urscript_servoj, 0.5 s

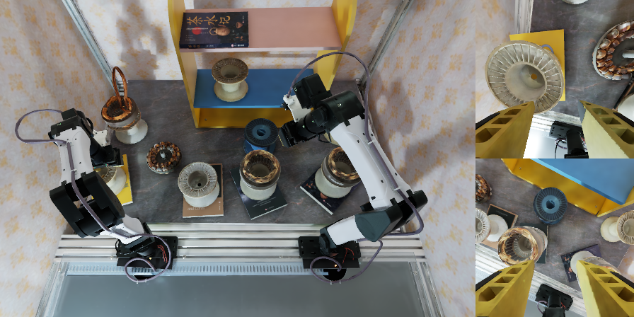R joints 26 82 97 -82 1 0, 272 -174 282, 35 16 -92, 43 -90 0, 56. L joints 33 84 71 -70 1 15, 238 438 149, 10 6 -99, 26 -97 -3, 57. Camera -177 -13 949, 48 1 -87, 0 -100 -1
servoj([0.4489, 1.4367, 1.7003, -1.4297, 0.0186, 0.0033]) # right
rq_move(101) # right
servoj([0.5748, 1.4716, 1.2445, -1.2266, 0.0129, 0.2669]) # left
rq_move(98) # left

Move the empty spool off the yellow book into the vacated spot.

servoj([0.5966, 1.5022, 1.2808, -1.2320, 0.0498, 0.2915]) # left
rq_move(96) # left
